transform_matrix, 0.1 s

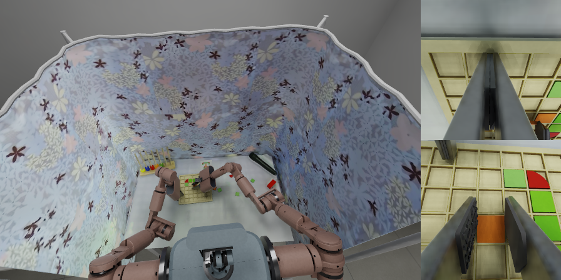R 522 103 30, 5 70 -71, 100 0 8, 23. L 475 191 21, 1 -21 -98, 100 0 1, 0. Camera -78 10 1220, 64 -4 -77, -9 -100 -3
right matrix: -0.055 0.997 0.055 0.522 0.717 0.001 0.698 0.103 0.695 0.078 -0.714 0.030; gripper: 0.023
left matrix: -0.001 1.000 0.007 0.475 0.977 0.003 -0.214 0.191 -0.214 0.007 -0.977 0.021; gripper: 0.000

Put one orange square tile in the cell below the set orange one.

right matrix: -0.058 0.997 0.056 0.521 0.716 0.003 0.698 0.103 0.696 0.080 -0.714 0.029; gripper: 0.012
left matrix: -0.001 1.000 0.008 0.475 0.977 0.003 -0.214 0.191 -0.214 0.007 -0.977 0.022
